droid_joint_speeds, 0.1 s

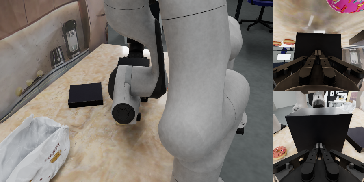R joints 4 49 -45 -109 52 69 136, 384 -334 81, -28 88 -39, 95 31 0, 1. L joints -19 18 -16 -153 -141 122 -47, 326 -154 75, 29 -88 -37, 95 31 0, 1. Camera -3 623 631, 31 -78 -55, -93 -37 0

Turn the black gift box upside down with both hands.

[-0.01, 0.01, 0.01, 0.01, 0.00, 0.01, -0.01, 1.00, -0.01, 0.04, 0.00, 0.02, -0.02, -0.01, 0.03, 1.00]
